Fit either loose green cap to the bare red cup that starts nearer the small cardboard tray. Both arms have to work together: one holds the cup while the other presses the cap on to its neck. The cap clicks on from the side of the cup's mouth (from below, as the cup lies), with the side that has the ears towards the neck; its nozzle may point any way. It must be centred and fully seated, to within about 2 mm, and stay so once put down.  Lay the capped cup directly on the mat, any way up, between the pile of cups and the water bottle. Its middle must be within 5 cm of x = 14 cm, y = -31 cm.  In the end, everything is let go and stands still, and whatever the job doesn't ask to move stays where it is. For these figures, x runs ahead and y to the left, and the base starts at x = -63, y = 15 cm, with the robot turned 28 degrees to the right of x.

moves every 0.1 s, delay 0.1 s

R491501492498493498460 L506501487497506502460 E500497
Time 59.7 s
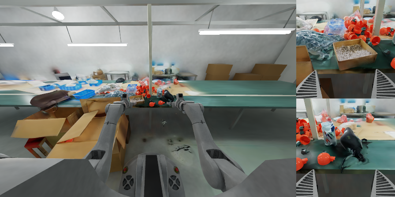C527 R567609443501543590600500499119e556589286 L452610442499543590600501500119e439589285 E500527

R482501483495486495460 L513503475494511505460
R480503478494484494460 L513505469493513506478
R482503478494484493472 L512506468493514506500
R482503479495484493481 L511505468493513506500
R483501480495484494500 L511505468493513507500
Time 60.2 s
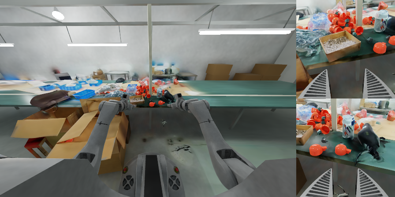C527 R557610435485550585598494521049e566590285 L458611431512551585598507482076e430588283 E500527

R483500480495484494500 L512505469493514507500
R484499481495484493500 L510504470493513506500
R483499481495484493500 L510501470493513506500
R484497481495484493500 L511501470493513507500
R483497481495484494500 L510501471494513507500
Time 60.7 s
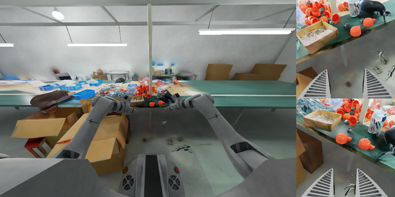C527 R546611424466560572586488550045e582586288 L466614414526564572589512457076e416581284 E500527

R484497483495484494500 L510501471494513506500
R484497483496484494500 L508501471493513507500
R484495484496484494500 L503499474494512508500e465447514
R482496484496484494500 L500497476495512509500e475453514
R483494485496484494500 L504496477495512508500
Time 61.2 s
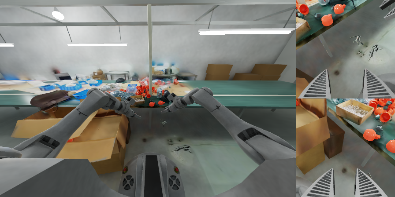C527 R535613412454571553565487575045e594577294 L475617397537575555574512434076e399563288 E500527

R482493485496484494500 L509495476495513506500
R483492486496484494500 L509495475495513506500
R483492487497484494500 L511496475495513506500
R483493487497484494500 L512496475494513506500
R482494486497483494500e500472521 L510495476495513506500e500463517
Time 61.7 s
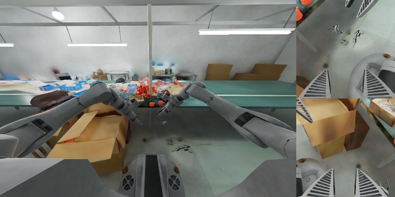C527 R524614401449581530538490592045e597566303 L481619381539585536554510417076e395546295 E500527

R480493486497483495500e498470522 L511494478495513506500e502463517
R490489497499491497500 L506490493499508503500
R490490497499492498500 L506490496500506502500
R486497489497490497500 L507498485497508503500
R486496491498490496500e495478515 L510498484497509503500e506479512
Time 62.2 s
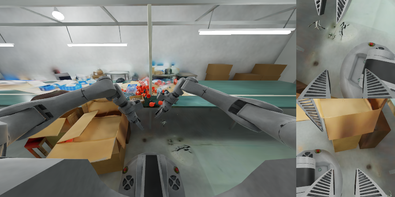C527 R516614392451587511513495599045e595556312 L486619369536591519535505407076e396533302 E500527

R491495497500494498500e501478511 L507495495499505502500e504481508
R494490503501495499500 L504493500500503501500
R495495498499495498500 L505496495499504501500
R493497496499495498500 L506498493498504501500
R494498498500495499500e500484507 L505498496499504501500
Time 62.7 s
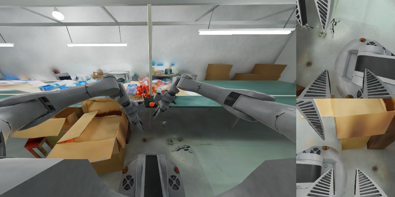C527 R511613389454589503502498600045e593549316 L489619363534593511526502404076e398526306 E500527

R495499497500496499500e502482506 L504498497500503501500e504485506
R497492503501497499500 L504498497500503501500e504484505
R496495500500497499500 L502494501501502501500
R495498497499496499500 L503497498499502501500
R497499498e500485505 L503500496
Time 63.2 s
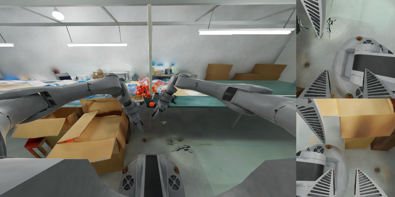C527 R509614387456590498495500600045e592544319 L491619360533594508521501402076e400522308 E500527

R498498501e503486503
R500492506 Le501492501
R500496503 Le501492501
L500496505
L500498502
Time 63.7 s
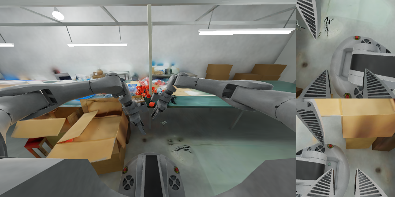C527 R509613386457590497494500600045e592541320 L491619359532594506520500402076e401520309 E500527

hold
hold
hold
B505498502
B509497503
B514495504
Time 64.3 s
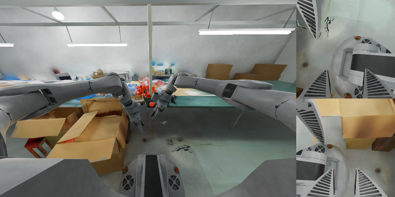C527 R509613387456590497493500600045e592541320 L491619359532594507520500402076e401519310 E500527

B518493505
B519492505
B520492505
B520492505
B520492505
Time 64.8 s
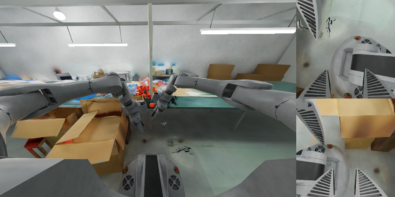C527 R509613387456590497493500600045e592541320 L491619360533594507520500402076e401519309 E500527

B520491505
B520491505
B520491505
B520491505
B520492505
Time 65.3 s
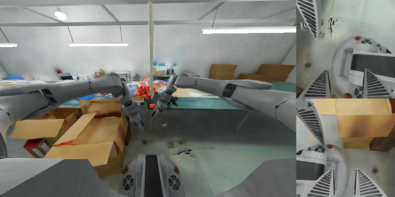C527 R509613387456590497493500600045e592541320 L491619360533594507520500402076e401519309 E500527

B520492505
B520492505
B520491505
B520491505
B520491505
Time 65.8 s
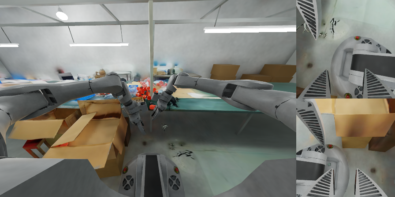C527 R509613387456590497493500600045e592541320 L491619360533594507520500402076e401519309 E500527

B521491505
B521491505
B521492505
B520492505
B520492505
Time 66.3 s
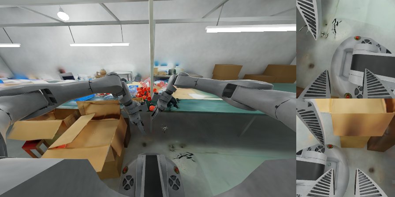C527 R509613387456590497493500600045e592541320 L491619360533594507520500402076e401519309 E500527

B520491505
B520491505
B520491505
B520491505
B520492505
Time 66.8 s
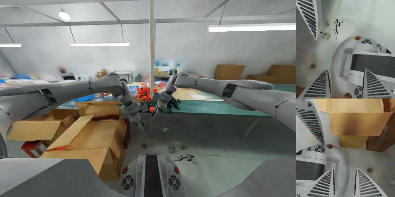C527 R509613387456590497493500600045e592541320 L491619360533594507520500402076e401519309 E500527

B520492505
B520492505
B520491505
B520491505
B520491505
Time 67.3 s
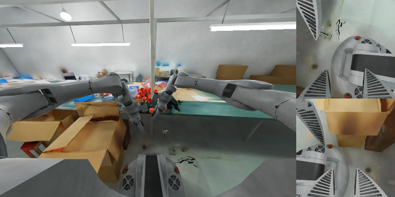C527 R509613387456590497493500600045e592541320 L491619360533594507520500402076e401519309 E500527

B520491506
B520492506
B520492505
B520492505
B520491505
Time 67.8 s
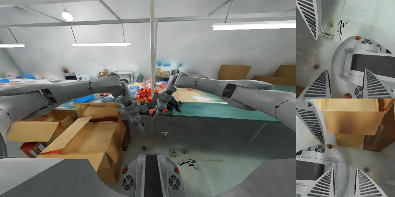C527 R509613387456590497493500600045e592541320 L491619360533594507520500402076e401519309 E500527

B520491505
B520491505
B520491505
B520491505
B520491505
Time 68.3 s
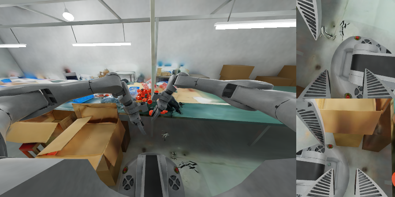C527 R509613387456590497493500600045e592541320 L491619360533594507520500402076e401519309 E500527

B520492505
B520492505
B520492505
B520491505
B520491505
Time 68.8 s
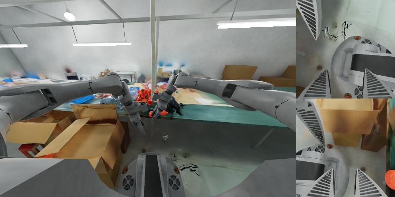C527 R509613387456590497493500600045e592541320 L491619360533594507520500402076e401519309 E500527

B520491505
B520491505
B520491505
B520491505
B520491505
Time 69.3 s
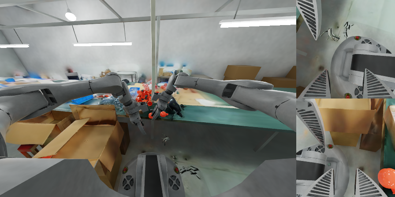C527 R509613387456590497493500600045e592541320 L491619360533594507520500402076e401519309 E500527

B520492505
B520492505
B520492505
B520491505
B520491505
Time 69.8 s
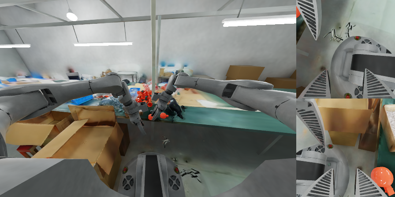C527 R509613387456590497493500600045e592541320 L491619360533594507520500402076e401519309 E500527

B520491505
B520491505
B520491506
B520492505
B520492505
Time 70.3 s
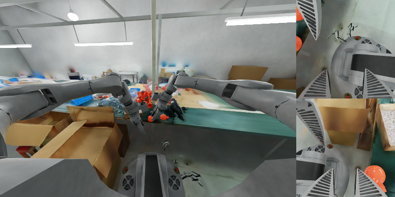C527 R509613387456590497493500600045e592541320 L491619360533594507520500402076e401519309 E500527

B520492505
B520491505
B520491505
B520491505
B520491505
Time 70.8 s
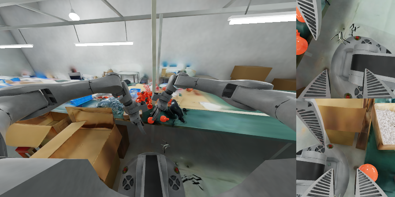C527 R509613387456590497493500600045e592541320 L491619360533594507520500402076e401519309 E500527

B520491505
B520491505
B520491505
B520492505
B520492505
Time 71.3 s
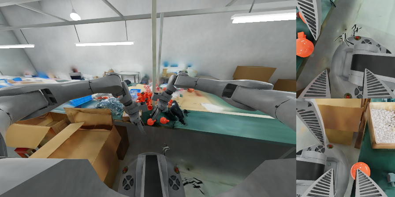C527 R509613387456590497493500600045e592541320 L491619360533594507520500402076e401519309 E500527

B520492505
B519491505
B519491505
B520491506
B520491506
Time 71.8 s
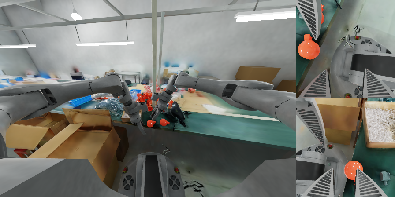C527 R509613387456590497493500600045e592541320 L491619360533594507520500402076e401519309 E500527

B520491505
B520491505
B520491505
B520492505
B520492505
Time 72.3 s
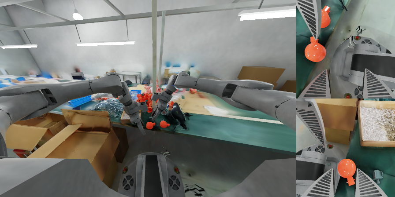C527 R509613387456590497493500600045e592541320 L491619360533594507520500402076e401519309 E500527

B520492505
B519491505
B519491505
B519491505
B520491505
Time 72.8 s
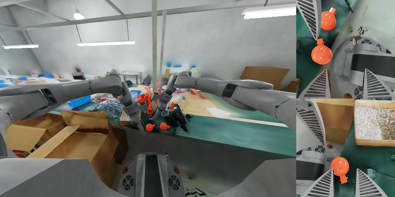C527 R509613387456590497493500600045e592541320 L491619360533594507520500402076e401519309 E500527

B520491505
B520491505
B520491505
B520492505
B520492505
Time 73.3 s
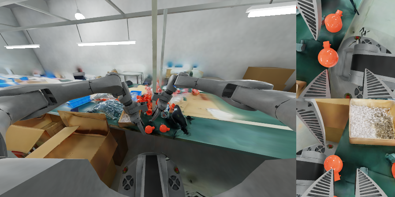C527 R509613387456590497493500600045e592541320 L491619360533594507520500402076e401519309 E500527

B520492505
B520491505
B520491505
B520491505
B520491505
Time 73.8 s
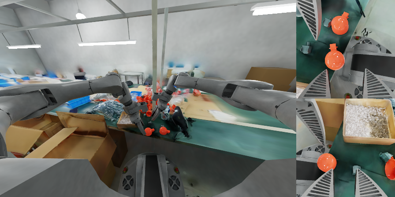C527 R509613387456590497493500600045e592541320 L491619360533594507520500402076e401519309 E500527

B519491506
B519491506
B519491505
B515493503
B510495502
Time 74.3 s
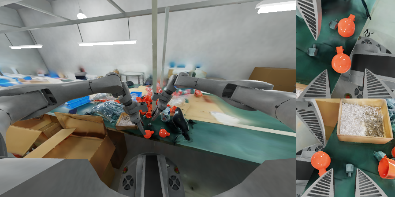C527 R509613387456590497493500600045e592541320 L491619360533594507520500402076e401519309 E500527

B506496501
hold
hold
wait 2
R495515501 L504511503
R491529503 L509522506
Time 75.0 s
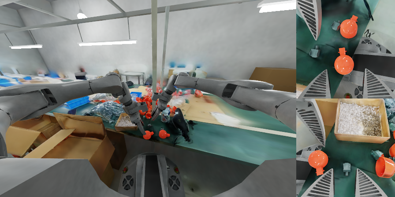C527 R508613387456590498494499600045e591541320 L492619360533594507520500402076e401520310 E500527

R489536500499501500500 L511528505
R492527499 L508520502
R495523498e495503501 L506517500
R496522499e496502501 L506517501e507499506
R495514502 L506516500e507497506
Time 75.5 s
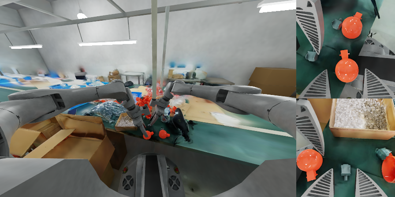C527 R505626387456590498495500600045e588546320 L495628362533594507521500402076e405524312 E500527

R495513500 L505507505
R496514497 L504507502
R497513497 L503508500
R498511497 L503508500
R499511497 L502507500
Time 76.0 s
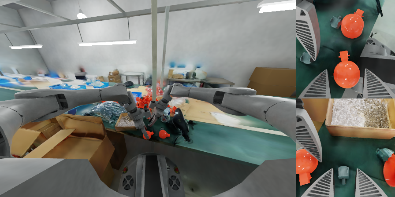C527 R503632388456590498495500600045e586547320 L497634363533594507520500402076e407524314 E500527

R499510498e499499501 L502507500e504495504
R499510499e499498501 L502508500e504494504
R497503502 L503501504
R498501501 L502501501
R498501499
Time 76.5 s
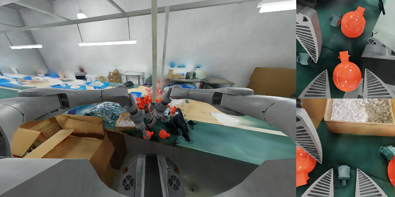C527 R503635388456590498495500600045e585548320 L498636363533594507520500402076e408524315 E500527

R499501499
R499501499
R499501498
R499501498
R499501498
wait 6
R500501500500500500460 L500500500501499500460
R500500500500500500460 L500500500501499500460
R500500500500500500476 L499500499500500501460
R500500500500500500480 L498500499499500501460
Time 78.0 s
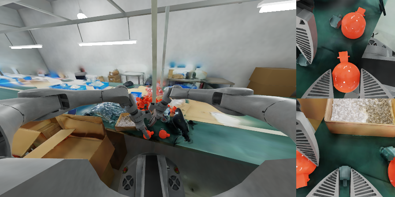C527 R503635388456590498495500600021e585548320 L498637363533594508521501402060e408524315 E500527

R500501500500500500480 L498500500499500501460
R500501500500500500480 L498500500
R502496489499497503490 L493490501501503497490
R505492479499494507490 L488481502502506494490
R507490475499493508490 L487475506503507493490
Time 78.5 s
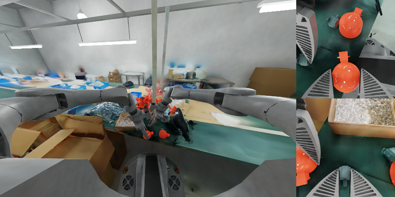C527 R503634385454589496492500600021e588548319 L497635362535593506518500402060e407523314 E500527

R507491477499494508490 L488477507503506493490
R505493484499496506490 L491484506502504495490
R503496487499497504490 L492490505502503497490
R500495487500498503490 L494492505501503498490
R500495488500498503490 L494493505501502498490
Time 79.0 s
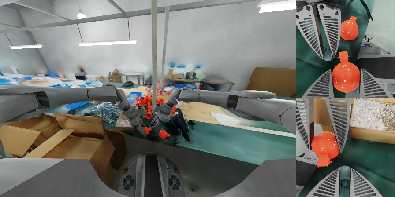C527 R506631376446583491484500599021e598549314 L493627364544589505509501400060e399519307 E500527

R501497492500498503490 L495495505501501498490
R499498493 L495497505501501498490
R497498493e505493500 L495498505501502499490
R497498494e504492500 L496499504501502499490
R498495498 L496498505501502498490
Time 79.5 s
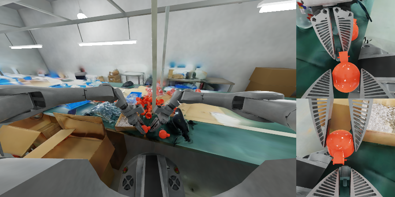C527 R505631371443582489482501598021e601548311 L492625365547588505506502400060e397518305 E500527

R498496496 L495498505
R500499497 L496500503
L498500501
hold
hold
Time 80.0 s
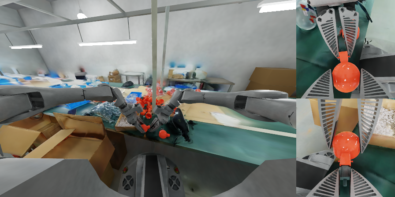C526 R505630370443582490481499598021e603547311 L491625367549587505505503400060e397518305 E500527

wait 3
R498498500500502500490
R496496500501504500490
R496495500502504500490
R497493501502503500490
R497492501
R498494501
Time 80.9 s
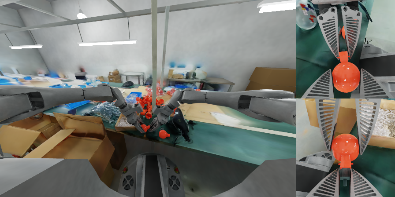C526 R503629369443582494486498599021e605546310 L491625367549587505505503400060e397518305 E500527

R498494502
R498493502
R498491501
R498491501
R498491501
